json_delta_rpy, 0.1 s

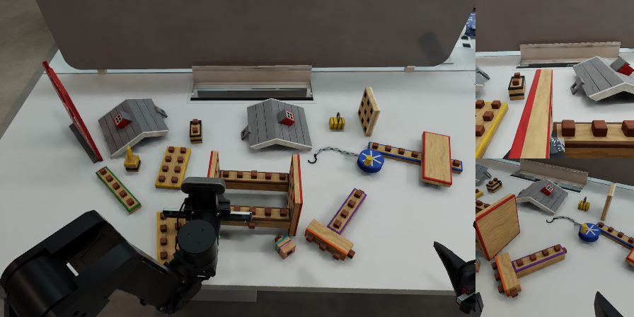R 246 -309 218, 85 41 -32, 44 -90 1, 74. L 427 83 106, 100 -4 -4, -5 -100 -2, 16. Camera -1 -1 701, 64 4 -77, 2 -100 -3

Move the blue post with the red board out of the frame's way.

{"right": {"position": {"x": -1.3, "y": 0.6, "z": 0.0}, "rotation": {"roll": 0.2, "pitch": -0.3, "yaw": 0.0}}, "left": {"position": {"x": -0.5, "y": -0.6, "z": -1.3}, "rotation": {"roll": -0.2, "pitch": -0.1, "yaw": 0.1}, "grip": 0.00}}
